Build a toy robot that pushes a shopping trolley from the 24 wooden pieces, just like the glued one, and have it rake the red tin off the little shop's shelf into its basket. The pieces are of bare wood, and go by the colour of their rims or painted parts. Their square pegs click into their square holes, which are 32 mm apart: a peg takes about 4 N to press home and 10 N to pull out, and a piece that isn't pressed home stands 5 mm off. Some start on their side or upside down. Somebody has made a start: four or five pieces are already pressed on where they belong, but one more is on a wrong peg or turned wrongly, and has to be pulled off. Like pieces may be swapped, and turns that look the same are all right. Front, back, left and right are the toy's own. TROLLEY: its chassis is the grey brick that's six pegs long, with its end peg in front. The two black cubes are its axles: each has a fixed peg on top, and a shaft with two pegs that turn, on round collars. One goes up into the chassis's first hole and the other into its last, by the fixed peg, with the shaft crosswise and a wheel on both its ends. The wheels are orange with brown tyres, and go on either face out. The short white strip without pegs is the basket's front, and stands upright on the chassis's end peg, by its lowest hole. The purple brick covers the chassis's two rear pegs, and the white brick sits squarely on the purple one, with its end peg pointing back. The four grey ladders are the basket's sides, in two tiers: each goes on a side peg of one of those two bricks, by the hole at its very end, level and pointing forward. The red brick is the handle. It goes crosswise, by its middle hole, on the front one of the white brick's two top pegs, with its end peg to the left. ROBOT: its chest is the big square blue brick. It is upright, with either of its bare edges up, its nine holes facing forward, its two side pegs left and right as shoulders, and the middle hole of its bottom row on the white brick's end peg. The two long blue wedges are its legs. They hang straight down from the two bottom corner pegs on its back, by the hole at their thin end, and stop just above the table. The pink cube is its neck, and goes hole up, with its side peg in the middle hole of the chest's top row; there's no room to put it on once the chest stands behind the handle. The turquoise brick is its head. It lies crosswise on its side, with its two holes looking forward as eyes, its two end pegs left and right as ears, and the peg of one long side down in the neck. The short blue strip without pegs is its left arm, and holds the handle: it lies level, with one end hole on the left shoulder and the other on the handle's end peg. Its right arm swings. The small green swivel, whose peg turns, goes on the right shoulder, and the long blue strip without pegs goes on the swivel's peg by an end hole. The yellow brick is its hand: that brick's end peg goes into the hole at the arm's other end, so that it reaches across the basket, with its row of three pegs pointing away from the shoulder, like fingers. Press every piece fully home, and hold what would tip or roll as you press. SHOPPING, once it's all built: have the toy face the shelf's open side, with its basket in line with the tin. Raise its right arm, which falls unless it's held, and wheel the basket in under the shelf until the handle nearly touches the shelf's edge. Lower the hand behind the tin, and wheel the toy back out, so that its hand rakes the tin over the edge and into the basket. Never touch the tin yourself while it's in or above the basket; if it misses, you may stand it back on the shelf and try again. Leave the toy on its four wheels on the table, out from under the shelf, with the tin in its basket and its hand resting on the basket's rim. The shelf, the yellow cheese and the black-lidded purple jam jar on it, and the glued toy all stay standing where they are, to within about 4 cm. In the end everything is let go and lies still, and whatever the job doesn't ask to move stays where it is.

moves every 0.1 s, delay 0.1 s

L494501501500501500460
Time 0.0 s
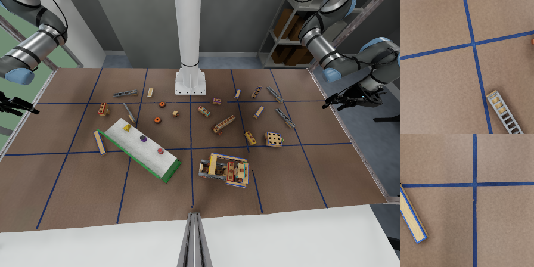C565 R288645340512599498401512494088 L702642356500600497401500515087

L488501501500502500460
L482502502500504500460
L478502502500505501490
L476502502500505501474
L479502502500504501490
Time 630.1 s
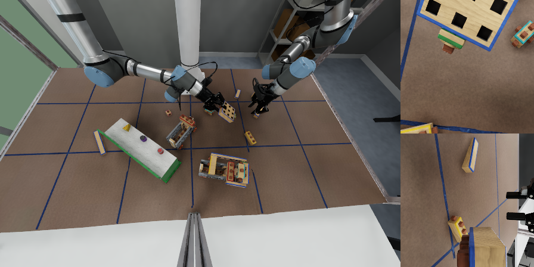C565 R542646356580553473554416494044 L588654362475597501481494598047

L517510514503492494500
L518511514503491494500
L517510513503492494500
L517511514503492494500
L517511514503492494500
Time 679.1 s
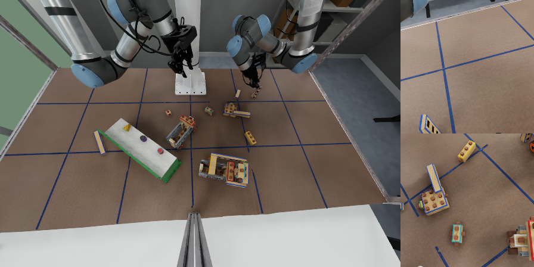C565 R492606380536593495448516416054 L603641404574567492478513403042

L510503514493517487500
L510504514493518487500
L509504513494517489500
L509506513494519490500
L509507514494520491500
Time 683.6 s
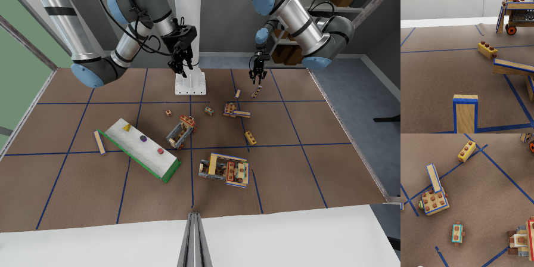C565 R492606380536593495448516416054 L624675440494549413400501507042

L503510508501503501500
L503509508
L503508507
L503508507
L503507507
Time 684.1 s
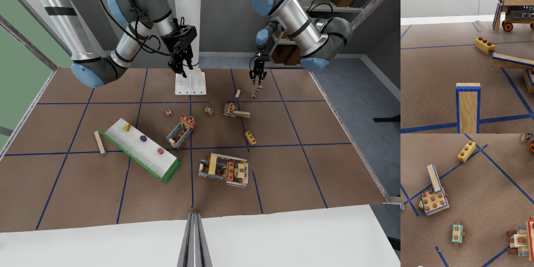C565 R492606380536593495448516416054 L625678443492549413400500509042

L503506507
L503506506
L503505506
L503505505
L503504505
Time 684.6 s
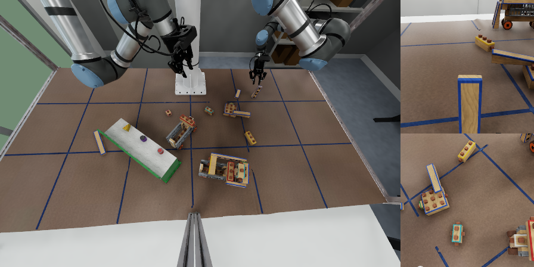C565 R492606380536593495448516416054 L626680444492549413400500510042

L502504504
L502503504
L502503503
L502503503
L502503503
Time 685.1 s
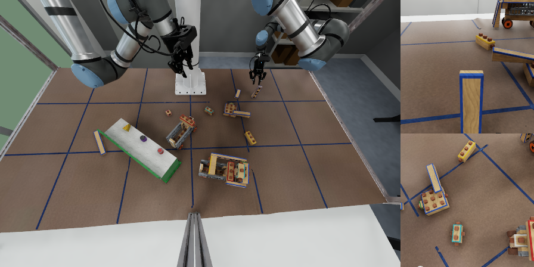C565 R492606380536593495448516416054 L626681445492549413400500510042

L502503503
L502503504
L502503504
L502503504
L502503503
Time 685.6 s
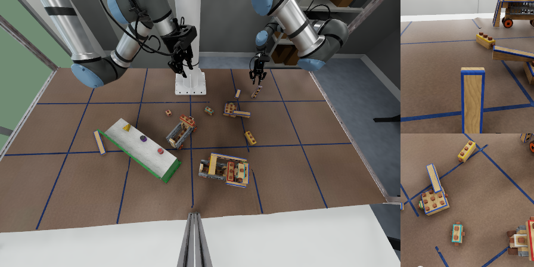C565 R492606380536593495448516416054 L627681446492549413400500510042

L502503503
L502502502
L501502502
hold
hold
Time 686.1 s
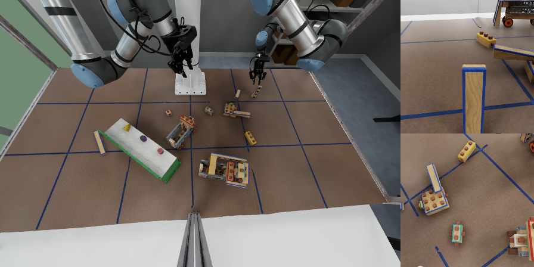C565 R492606380536593495448516416054 L627682447492550414400500509042

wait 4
L499491488
L499482477
L498481472
L498483472
L497488475
L497492479
L497494482
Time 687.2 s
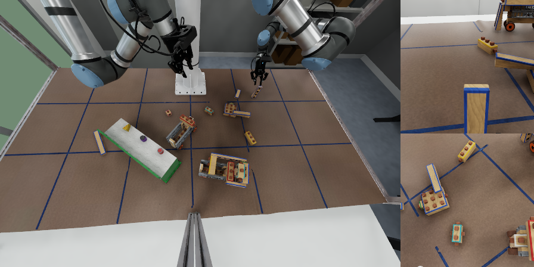C565 R492606380536593495448516416054 L627677439492549413400500509042

L498496484
L498496486
L498499488
L498500489
L498502490
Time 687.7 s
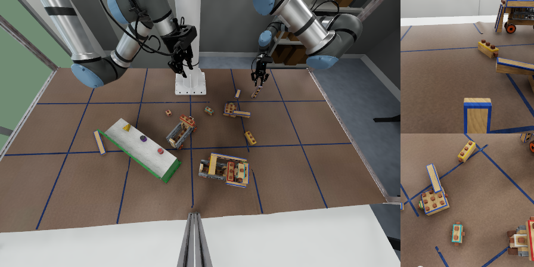C565 R492606380536593495448516416054 L627677435492550413400500509042

L498503491
L498503492
L498503492
L499503493
L499503493
